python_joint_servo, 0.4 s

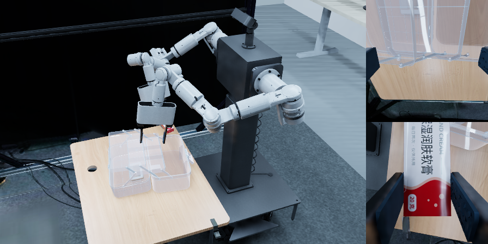R joints -33 83 58 -79 58 117 -52, 411 -142 174, -12 30 -95, 98 16 -8, 38. L joints -162 -101 151 -65 -48 108 37, 538 162 260, 18 5 -98, -97 16 -17, 94. Camera 869 1474 1279, -28 -78 -56, -94 34 0
right.servo_j([-0.570, 1.440, 1.009, -1.373, 1.015, 2.049, -0.903])
right.gripper.move(0.038)
left.servo_j([-2.834, -1.760, 2.632, -1.133, -0.834, 1.882, 0.650])
left.gripper.move(0.094)

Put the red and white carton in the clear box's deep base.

right.servo_j([-0.579, 1.631, 0.921, -1.437, 0.807, 2.037, -0.484])
right.gripper.move(0.031)
